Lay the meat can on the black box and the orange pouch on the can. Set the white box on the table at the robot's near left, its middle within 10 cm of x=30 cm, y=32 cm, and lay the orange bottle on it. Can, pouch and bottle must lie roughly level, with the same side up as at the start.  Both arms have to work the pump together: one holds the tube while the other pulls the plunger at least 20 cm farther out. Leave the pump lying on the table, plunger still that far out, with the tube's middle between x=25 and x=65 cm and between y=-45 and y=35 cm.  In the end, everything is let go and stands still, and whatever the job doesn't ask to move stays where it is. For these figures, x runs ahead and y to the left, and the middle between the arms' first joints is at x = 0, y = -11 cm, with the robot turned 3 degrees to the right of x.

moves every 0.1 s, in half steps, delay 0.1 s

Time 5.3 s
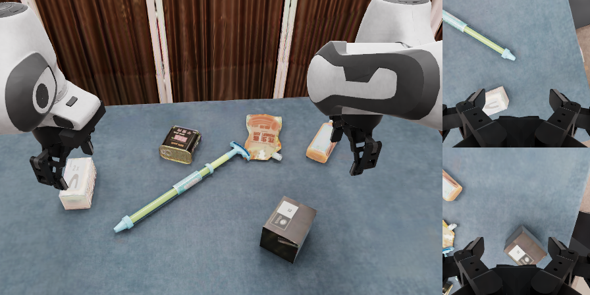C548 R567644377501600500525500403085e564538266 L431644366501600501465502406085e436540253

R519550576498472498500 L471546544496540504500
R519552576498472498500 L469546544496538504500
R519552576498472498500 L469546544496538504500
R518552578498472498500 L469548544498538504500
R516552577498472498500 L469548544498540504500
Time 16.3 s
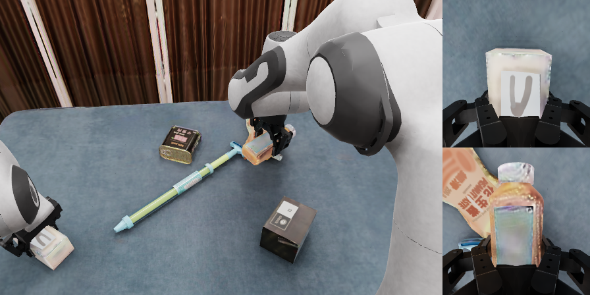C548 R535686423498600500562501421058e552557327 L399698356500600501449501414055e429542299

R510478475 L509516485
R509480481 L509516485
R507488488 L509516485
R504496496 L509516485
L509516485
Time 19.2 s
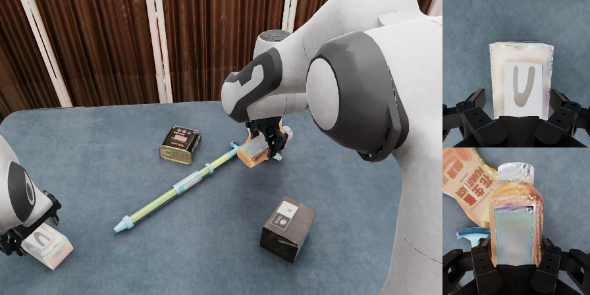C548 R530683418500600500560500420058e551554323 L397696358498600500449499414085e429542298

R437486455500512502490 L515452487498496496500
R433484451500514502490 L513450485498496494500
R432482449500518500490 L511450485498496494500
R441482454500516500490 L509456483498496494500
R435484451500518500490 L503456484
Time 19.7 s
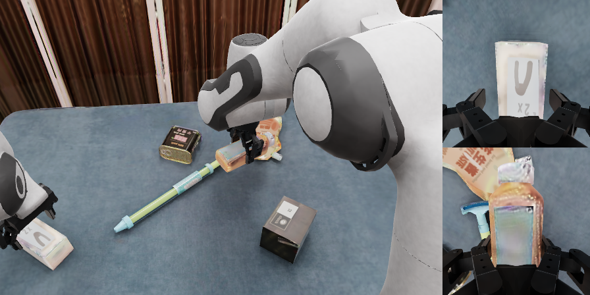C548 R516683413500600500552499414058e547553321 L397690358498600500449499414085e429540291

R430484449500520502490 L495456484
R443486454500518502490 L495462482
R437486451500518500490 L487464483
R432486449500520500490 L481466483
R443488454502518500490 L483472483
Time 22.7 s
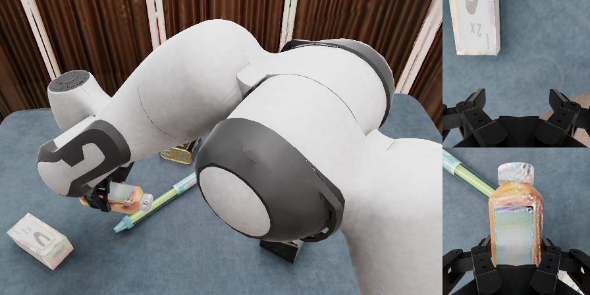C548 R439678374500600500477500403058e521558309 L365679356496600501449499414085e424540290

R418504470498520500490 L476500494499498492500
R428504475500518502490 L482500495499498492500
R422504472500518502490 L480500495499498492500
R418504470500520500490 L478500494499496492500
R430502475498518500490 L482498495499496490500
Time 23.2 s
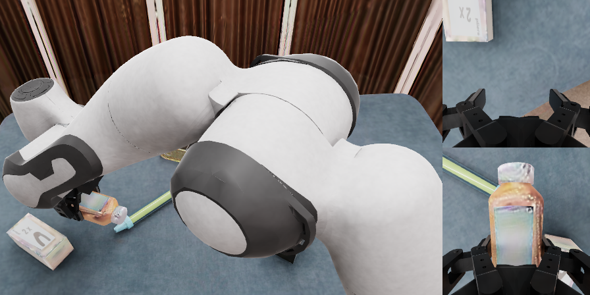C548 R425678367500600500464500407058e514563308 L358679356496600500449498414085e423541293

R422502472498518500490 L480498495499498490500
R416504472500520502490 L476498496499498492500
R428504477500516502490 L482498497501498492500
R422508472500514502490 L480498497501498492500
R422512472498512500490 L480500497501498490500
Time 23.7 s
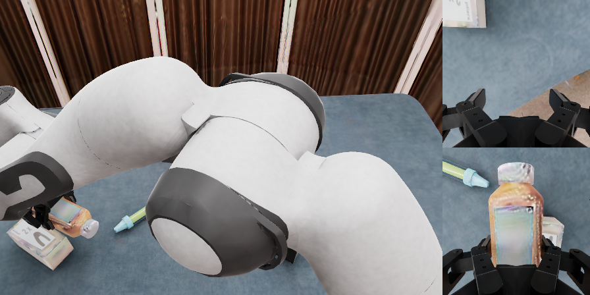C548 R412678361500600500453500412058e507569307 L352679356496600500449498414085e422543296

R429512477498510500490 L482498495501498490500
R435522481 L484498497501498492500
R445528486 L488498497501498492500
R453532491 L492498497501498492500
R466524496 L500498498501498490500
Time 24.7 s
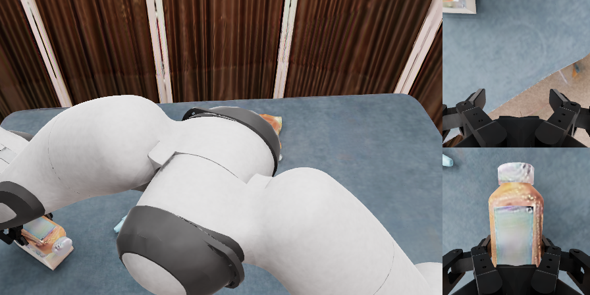C548 R400685357502600500449501414058e499579307 L345679356496600499449497414085e419544299

R484520495 L504496498503498492500
R484520497 L504496496503498490500
R484518497 L506496496503498490500
R486518497 L508498497501498492500
R486516497 L510498499501498492500
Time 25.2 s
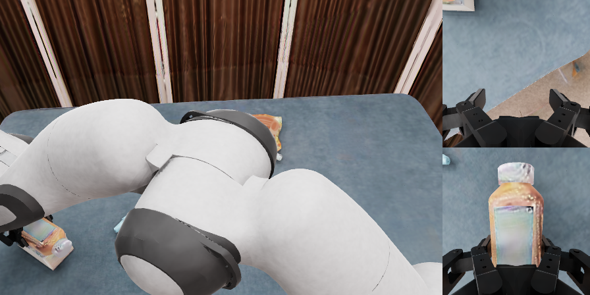C548 R399686356502600500449501414058e499580307 L344679356496600499449497414085e419544300

R488516497 L512498499501498492500
R488516495 L510496501503498492500
R488516495 L506496500
R488516495 L504498502
R488516495 L504498502
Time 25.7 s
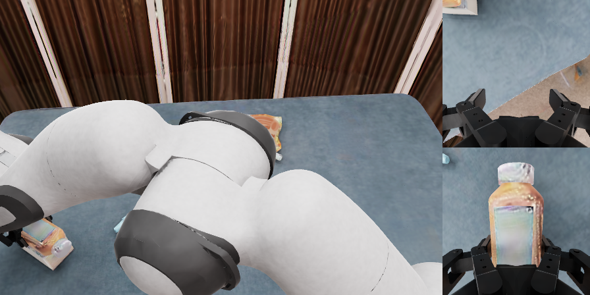C548 R399687356502600500449501414058e499581307 L345679355500600500450500413085e419544300

R490516495 L504500502
R492516495
R492516495
R492516495
R492516495
R494506498500500504528 L500500498500500500460
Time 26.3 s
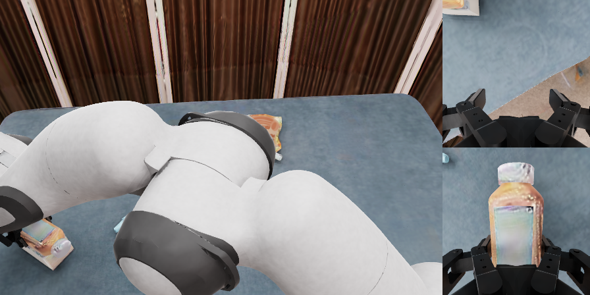C548 R399687356502600500449501414058e498581307 L345679356500600500450500413085e419544300

R498498500500500504528 L500500498500500500460
R498496500500500504528 L502500498500500500460
R498492500500500502522 L502500498500500500472
R500462502500500502509 L525494514498496500486
R502432502 L548486530498494500500
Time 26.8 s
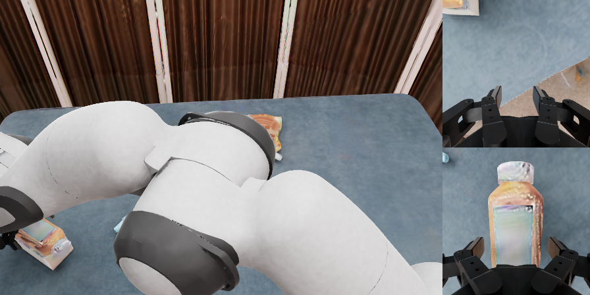C548 R398686357501600500449501414085e499580307 L345679356500600500450500414041e420544300

R504424502 L554484534498492500500
R527418514498498502500 L567476541498486498500
R546422527498496502500 L575470540496480496500
R550442526498494500500 L560470528496482496500
R570464535498484502500 L562468531496480496500
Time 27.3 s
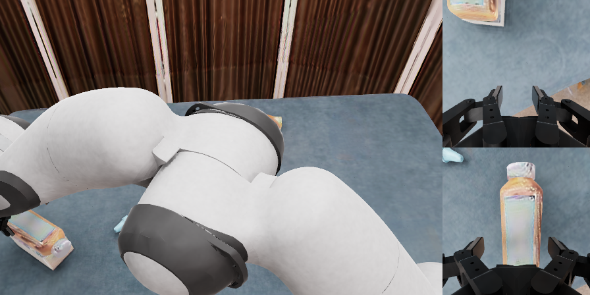C548 R399675361499600502449502414085e501576307 L357677364504600499457501410041e422544300

R581482542498476504500 L564468533496476496500
R574490533498476506500 L552472528496478498500
R577492540499472508500 L560474534496478496500
R579492540499468510500 L565476539496476496500
R566490527499472510500 L556478532496478496500
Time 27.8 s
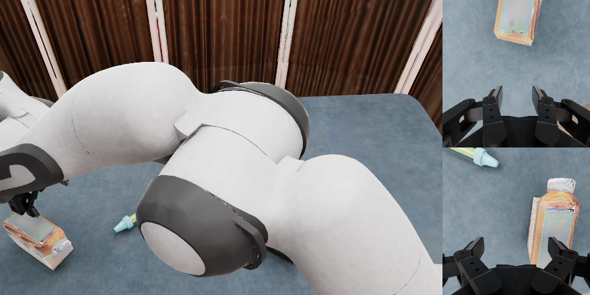C548 R409674371498600503458502409085e506572309 L367674370508600498469500405041e425543298

R570490527499470512500 L563480539498476496500
R574492529499468514500 L569482543498474494500
R563492521497472512500 L560484536500476494500
R568492525497470514500 L565486541501474492500
R570494529497468514500 L569488543501472492500
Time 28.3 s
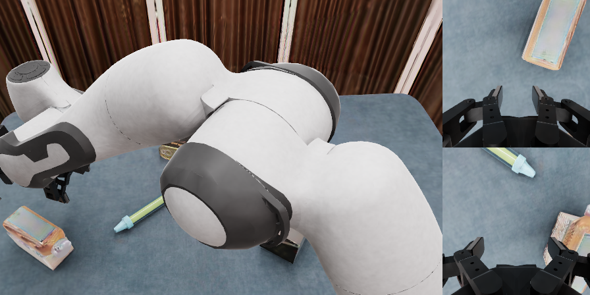C548 R421675382493600505475503403085e513567313 L379673377513599498483500401041e427543299

R559492518497472514500 L558488536501476492500
R565494523497472514500 L563490541499476492500
R566494527497470516500 L567494543499472492500
R557492518495472516500 L555496538498476494500
R562492525495472516460 L561502543498474494500
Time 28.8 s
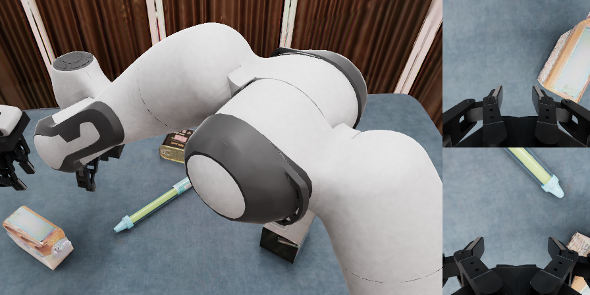C548 R431677391487599503491502400085e520565318 L391672384519598500497501400041e429543300

R566492529497468516460 L565506547498472494500
R555492522497472514460 L553506540498476494500
R558492526497472516471 L557512544498476494500
R560494528497470516487 L558514550500472494500
R549492520497474516495 L547514544500476496500
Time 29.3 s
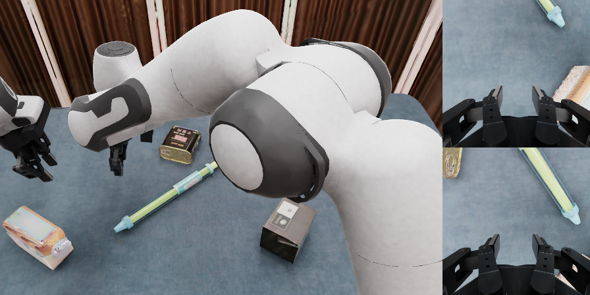C548 R441678400483598499505500400042e525565323 L402672390524597502510500400041e431543302

R554494528497472516500 L553516550500474498500
R558498532497470516500 L558516552500472496500
R546498523497472516500 L549514548502474498500
R550502528495472516500 L553516550502474498500
R554504532493468516500 L556518554502472496500
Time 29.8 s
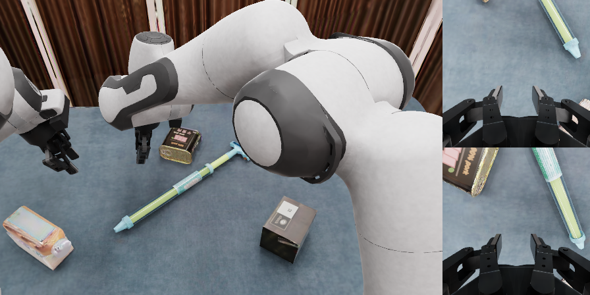C548 R453678410477597496522501402040e533565328 L414675398528596507525499403041e433545306

R540502525493472514500 L547514548502476498500
R542500535493472516500 L553516550502474498500
R543500543493470516500 L558516554502472496500
R532498534493474516500 L549514548502476498500
R537498543493478516500 L555516550502482500500
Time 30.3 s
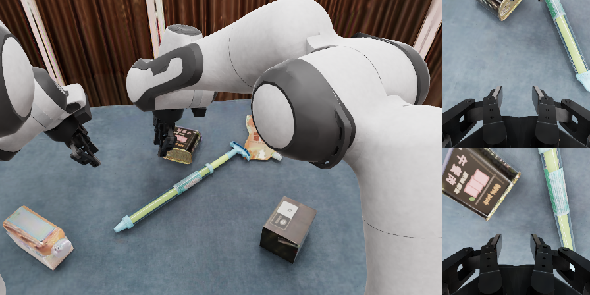C548 R465680418474596489537500407040e538568334 L426677406532594512538499408041e436546310

R541500547495482514500 L558516552502484500500
R529498538495486514500 L549514548502486500500
R535498543495490512500 L554516552502490502500
R541498547495492512500 L558516554502492502500
R531496538497492510500 L549514550502494504500
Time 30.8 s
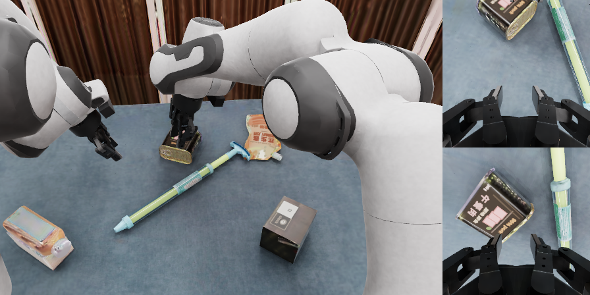C548 R475682427473595486542499409040e542573339 L436679412532594514543499410041e439549314

R539498545497494510500 L556516552502494504500
R543498547497494508500 L556516554502494502500
R535498541499494508500 L549514548502494502500
R535498539499494508500 L545514547502494502500
R530496534499492508500 L537512543502494502500
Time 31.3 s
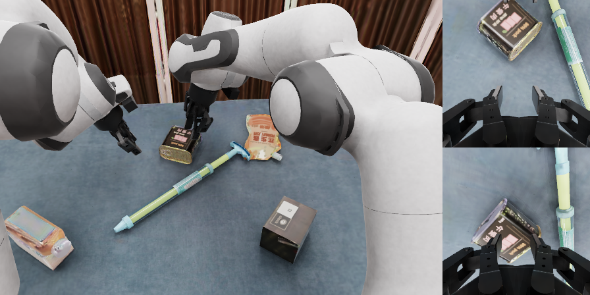C548 R483683435472595486542499409040e545577343 L446680419532594514543499409041e442551318

R526496528500492506500 L533510539502494502500
R517494519500492506500 L522508532502494502500
R513492517500494506500 L520506530502494502500
R511492513500494506500 L518504527502494502500
R511492513500494506500 L518504525502494502500
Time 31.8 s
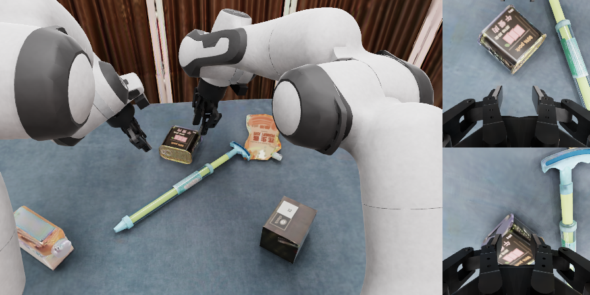C548 R488684440471595486542499409040e547580345 L452682423532594513543499410041e445554321

R513492513500492506500 L518504523502494502500
R515492513500492506500 L518506523502494502500
R515492513500492506500 L516506523502494502500
R513492513500494504500 L516504523502494502500
R509492509500494504500 L511504521502494502500
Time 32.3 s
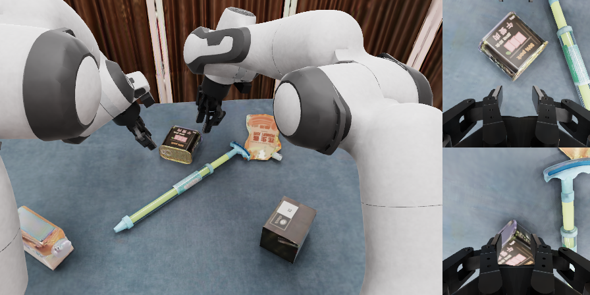C548 R491685442471595485542499409040e547582346 L455682425532594513543498410041e446555322

R504492504500492504500 L507502519502494502500
R502492500500492504500 L503502514502494502500
R500490500500492504500 L503502512502494502500
R500490500502492504500 L501500512502494502500
R500490500502492504500 L503500512502494502500
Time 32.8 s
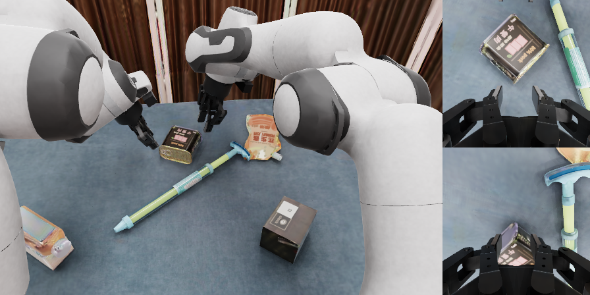C548 R491685443471594485543499410040e548583347 L455683426532594514543498410041e446556323

R500492498500494504500 L501500510
R500492498 L499502508
R500494498 L498502504
R498496498 L496502502
R496498498 L494500500
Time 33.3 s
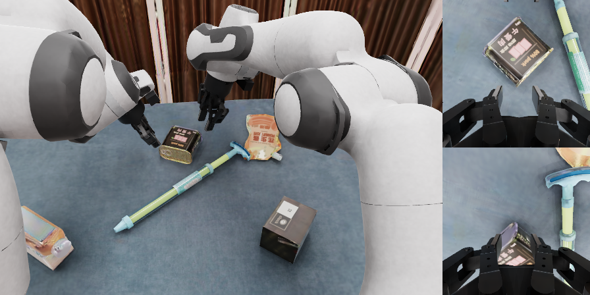C548 R492684443471594484545499411040e548583347 L456683427531594515546499411041e446556323

R496500498 L496500500
R496500498 L496498498
hold
hold
hold
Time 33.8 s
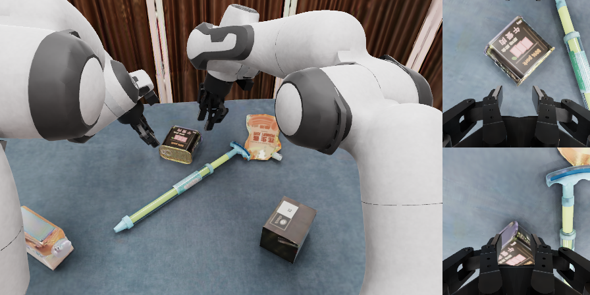C548 R491683443470594484546499411040e548583347 L456683427531594515545500411041e446556324

hold
R490520495 L502520498
R482538493500498500500 L504540500
R482554493 L506556500500498500500
R486558499 L506562502
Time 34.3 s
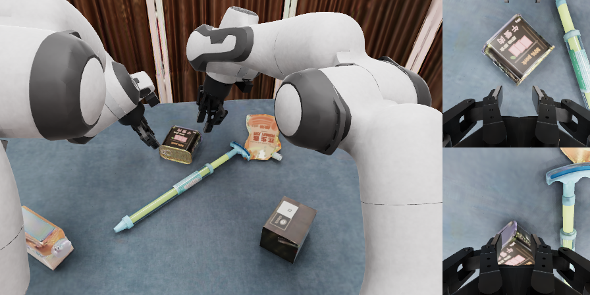C548 R490687441470594482546498411040e548584347 L456686427530594514545499411041e446557325

R490554505 L508558507
R493538510 L507538509
R495528512506500500500 L507528511504498496500
R495520514506500498500 L507520511504498496500
R495518514506500498500 L505518510504498496500
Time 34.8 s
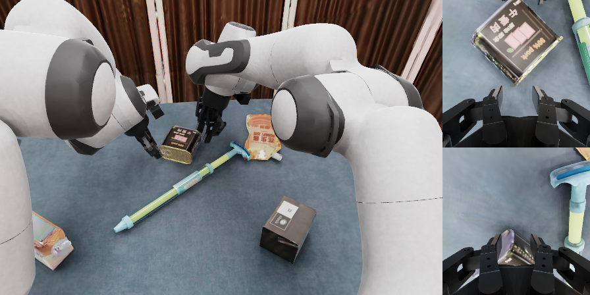C548 R490694440469593481546497411040e547588349 L456694426528595513546499411041e447561329

R495520514506500498500 L505520508504498494500
R493522514506498498500 L505522508504500494500
R493524514506498498500 L505524508504500496500
R493522514506500498500 L505522508504500496500
R493518516506500498500 L505516508504500496500
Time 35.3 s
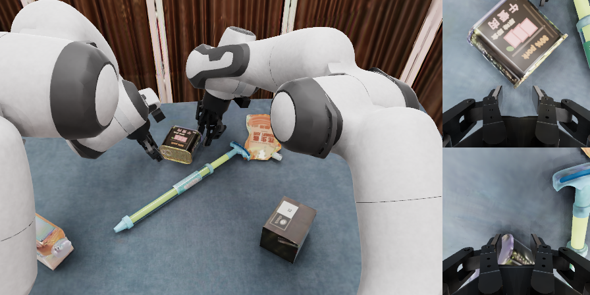C548 R490698440469593481546497411040e547590349 L457697427528595514547499412041e447563331

R493510516506500498500 L505510508504500496500
R493506516506500498500 L503504508506500494500
R493504514508500499500 L503502508506500494500
R493502514506500498500 L502502506504500496500
R493504512506498498500 L502502506
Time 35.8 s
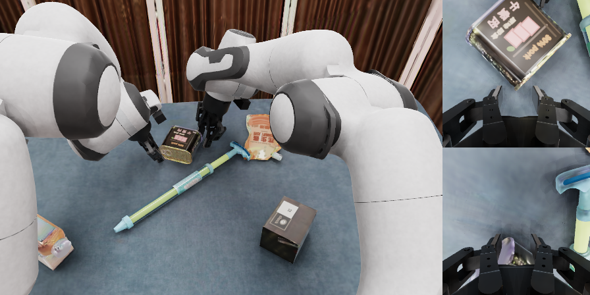C548 R489699441469593482546498411040e547591350 L457698427529595514547499412041e447563331

R495504508 L502502504
R499504508 L502502504
R504504506
R506502504
R506502502
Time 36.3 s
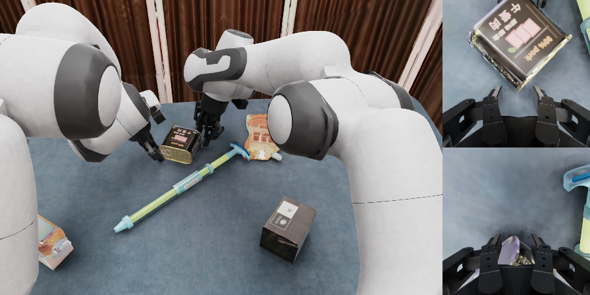C548 R488699442469594483547500412040e546591350 L458699428530594515547500412041e447564332

R504500502
hold
hold
hold
hold
hold
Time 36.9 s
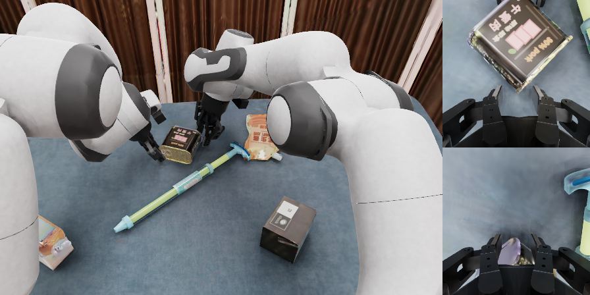C548 R488699442469594484547500412040e546591350 L458699428530594515546500411041e448564332

hold
hold
R487500491 L514500505
R475500484 L527502510
R471500482 L529502512
R469500482 L531502512
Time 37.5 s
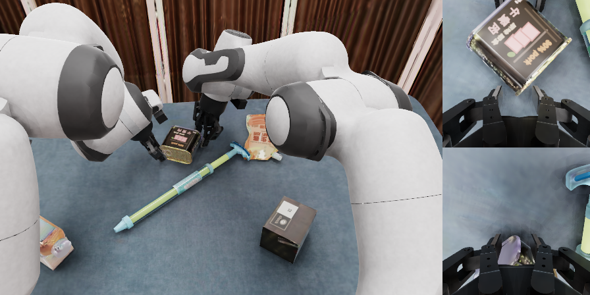C548 R487699442470594484548500412040e546591350 L459699428530594516546500411041e448564332

R467498482 L531502510
R463498479 L537500509
R460496477500506502500 L541498509
R456496477500508502500 L548498507
R456496477498508502500 L550498506
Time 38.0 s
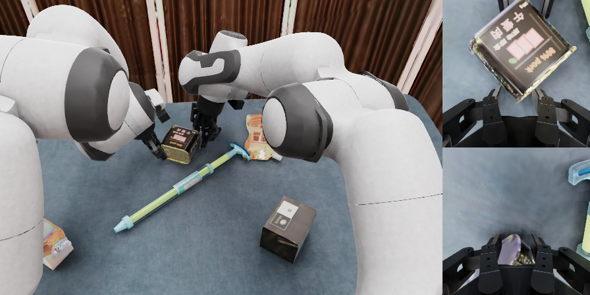C548 R486700441471594484549500413040e544591349 L459699430528594517547501412041e450565333

R450496472498508504500 L554496506
R446494470498508504500 L560496506
R444496470498506504500 L560496506
R444496470498506504500 L560496506498504496500
R444494470498506504500 L560496506498504496500
